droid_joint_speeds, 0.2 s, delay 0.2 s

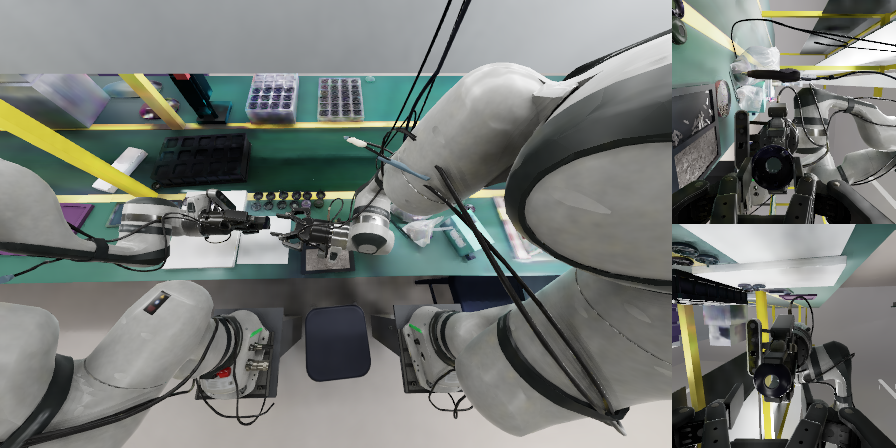R joints 26 22 14 -149 138 100 2, 312 181 182, 18 98 0, -98 18 1, 59. L joints 64 28 -30 -145 -50 94 73, 318 220 179, -2 -100 1, 0 1 100, 43. Camera 72 5 718, 41 -2 -91, -2 -100 1

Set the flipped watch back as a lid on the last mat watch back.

[0.00, 0.00, 0.00, 0.00, 0.00, 0.00, 0.00, 0.33, 0.00, -0.02, 0.00, 0.00, -0.01, -0.01, -0.01, 0.72]
